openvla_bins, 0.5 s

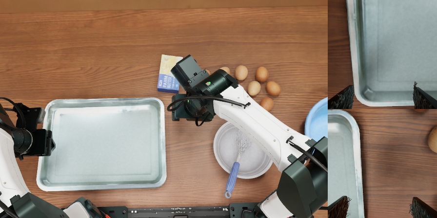R 63 15 811, -20 25 95, 98 4 19, 57. L -343 106 785, 6 25 97, 100 -5 -5, 59. Camera 898, -1 -34 -94

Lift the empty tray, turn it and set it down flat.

done
